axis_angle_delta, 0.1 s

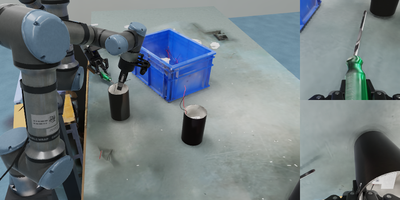R 376 122 143, -30 8 -95, -27 -96 0, 7. L 302 405 44, 39 -65 -65, -86 -52 0, 33. Camera 337 -899 839, 14 78 -61, 98 -18 0

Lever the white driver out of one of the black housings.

right position: 0.1 0.0 0.2; rotation: 0.73 -0.67 -0.16 0.2; gripper: 0.0
left position: 0.0 0.1 1.2; rotation: 0.37 -0.33 -0.87 0.1; gripper: 0.0
